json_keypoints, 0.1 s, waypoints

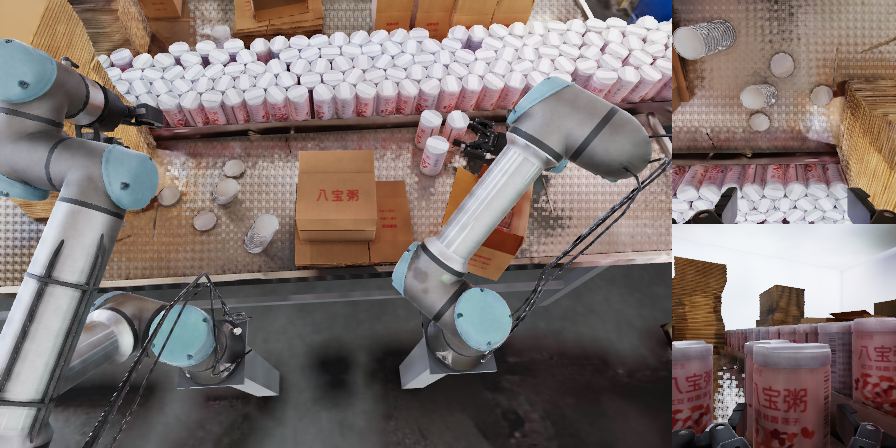R 615 -412 59, 42 91 0, 91 -42 0, 76. L 371 373 423, 50 1 -87, 0 100 1, 88. Camera -190 -13 1020, 47 0 -88, -5 -100 -2
{"right": {"points": [565.0, -520.5, 59.3, 572.1, -391.5, 59.5, 658.9, -431.8, 59.4]}, "left": {"points": [312.0, 371.3, 527.5, 371.3, 426.4, 423.9, 371.5, 318.9, 422.6]}}

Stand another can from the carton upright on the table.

{"right": {"points": [562.0, -528.2, 79.2, 568.7, -399.2, 79.3, 655.6, -439.2, 79.3]}, "left": {"points": [312.0, 371.3, 527.6, 371.3, 426.5, 424.0, 371.5, 318.9, 422.7]}}
